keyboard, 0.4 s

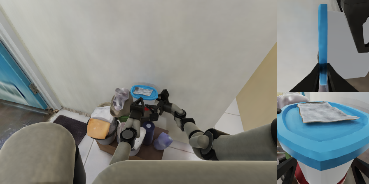R 75 614 524, -85 14 52, 52 1 85, 82. L 17 557 483, 25 0 97, 0 100 0, 11. Base. Camera 1126, 1 72 70, 100 -1 0

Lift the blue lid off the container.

R> d1 r1 w1 x9 L> r1 x11
